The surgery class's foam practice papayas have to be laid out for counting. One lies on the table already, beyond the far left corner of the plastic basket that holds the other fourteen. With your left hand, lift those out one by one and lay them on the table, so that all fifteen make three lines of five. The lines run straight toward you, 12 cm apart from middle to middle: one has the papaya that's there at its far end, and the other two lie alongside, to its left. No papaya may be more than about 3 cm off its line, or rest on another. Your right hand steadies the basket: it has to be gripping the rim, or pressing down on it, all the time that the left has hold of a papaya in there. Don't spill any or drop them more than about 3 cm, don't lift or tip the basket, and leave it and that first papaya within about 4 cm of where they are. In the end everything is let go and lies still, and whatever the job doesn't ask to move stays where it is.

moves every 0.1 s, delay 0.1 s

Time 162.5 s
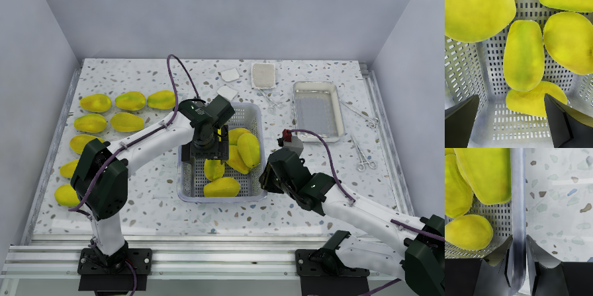C561 R528719347474571566594533501014 L487716359505596528600495500078

L508491499503504494500
L508491499503504494500
L508491499503504494500
L507492499503504495500
L505494498502503496500
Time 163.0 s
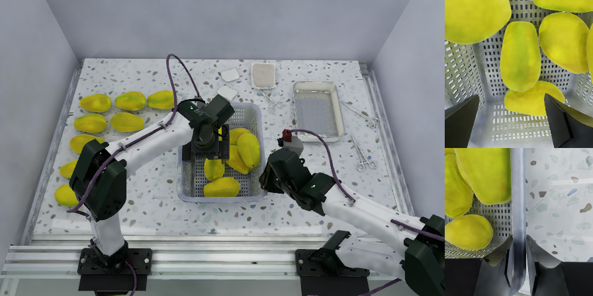C561 R528719347474571566594533501014 L488714359509595529600492498078

L503497499
hold
L500502500
L499503500
L499503500
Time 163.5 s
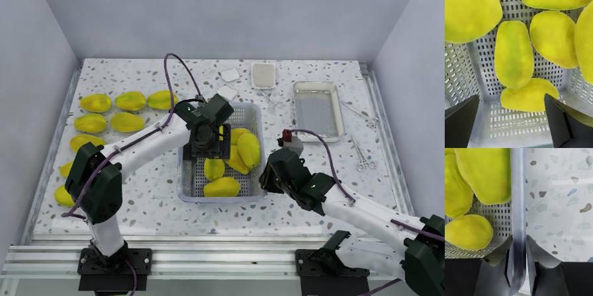C561 R528719347474571566594533501014 L489713359512595530599489496078

L499502500
L499502500
L499502500
L499502500
L499502500
hold
L501516502
L502530504500500501500
L503537505
L505538507
L507532509
L507525510503500500500
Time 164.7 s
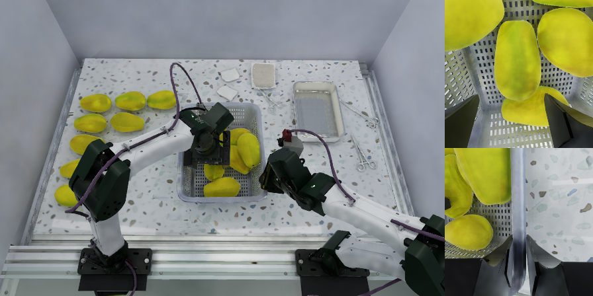C561 R528719347474571566594533501014 L489724358510595529599491496078

L506521509
L505517508
L503515508
L501515507
L501515506
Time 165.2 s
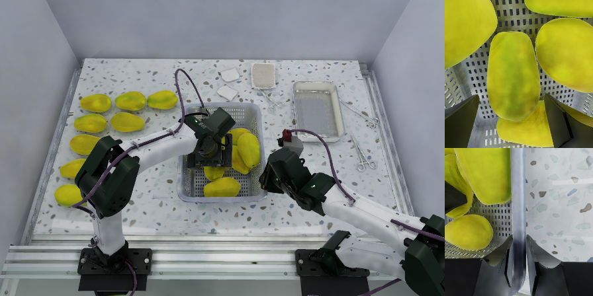C561 R528719347474571566594533501014 L491729360512595530599489496078

L500516505
L500516505
L499513505
L499510504
L499507503
